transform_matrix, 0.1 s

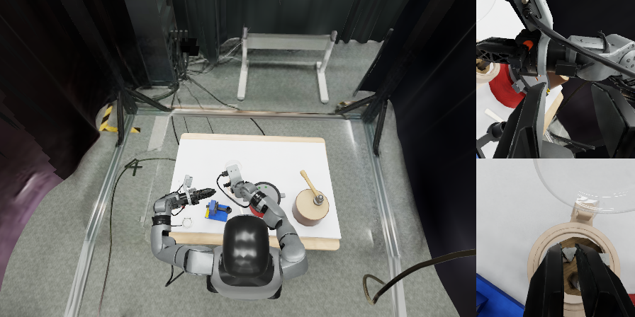R 391 59 131, 61 24 -76, 38 -92 1, 11. L 289 135 244, 34 -94 -8, -52 -26 81, 36. Camera -124 22 1224, 50 1 -87, 2 -100 0
right matrix: 0.696 0.381 0.609 0.391 0.295 -0.925 0.241 0.059 0.654 0.012 -0.756 0.131; gripper: 0.011
left matrix: 0.784 -0.519 0.340 0.289 0.236 -0.258 -0.937 0.135 0.574 0.815 -0.080 0.244; gripper: 0.036

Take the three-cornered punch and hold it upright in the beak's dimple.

right matrix: 0.695 0.380 0.611 0.391 0.284 -0.925 0.252 0.064 0.661 -0.002 -0.751 0.189; gripper: 0.000
left matrix: 0.784 -0.519 0.339 0.289 0.235 -0.257 -0.937 0.135 0.574 0.815 -0.079 0.244
